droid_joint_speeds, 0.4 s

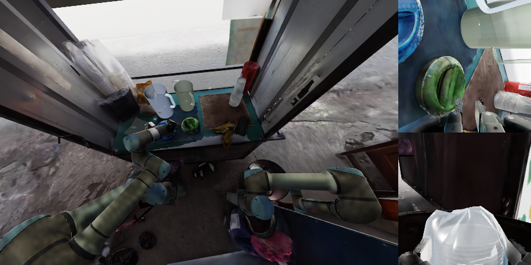R joints 3 -20 109 -110 -63 10, 269 -501 438, 41 86 -30, 90 -43 0, 87. L joints 67 -122 143 -165 -99 96, 419 232 1010, 69 -45 -57, 48 -31 82, 18. Camera 63 11 1654, 44 9 -89, 10 -99 -5

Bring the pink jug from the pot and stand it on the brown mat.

[-0.02, -0.04, 0.00, 0.02, -0.02, 0.01, 0.00, 0.00, 0.00, 0.00, 0.00, 0.00, 0.00, 0.80]
